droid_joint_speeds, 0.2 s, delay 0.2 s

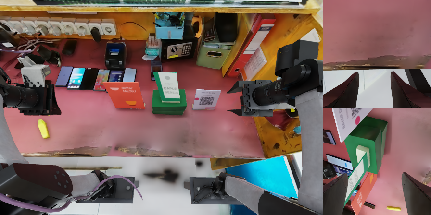R joints -13 79 90 -82 -7 78, 275 -234 267, 35 5 -94, -94 -1 -35, 60. L joints 39 86 90 -74 15 36, 247 398 231, 42 0 -91, 0 -100 0, 34. Camera 31 12 694, 45 0 -89, 1 -100 1

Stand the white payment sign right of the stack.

done
